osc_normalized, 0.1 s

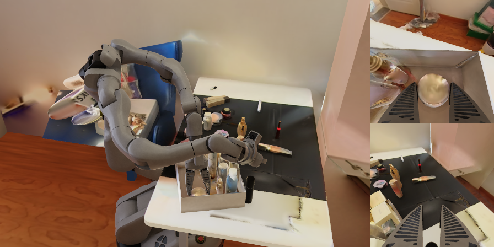R 625 -359 209, 54 54 -64, 70 -71 0, 41. L 356 -365 45, 1 -47 -88, -100 -1 0, 78. Camera 123 -1543 1248, 12 82 -56, 99 -14 0

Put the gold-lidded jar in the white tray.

[0.000, 0.000, 0.000, 0.000, 0.000, 0.000, 0.30, 0.000, 0.000, 0.000, 0.000, 0.000, 0.000, -0.53]
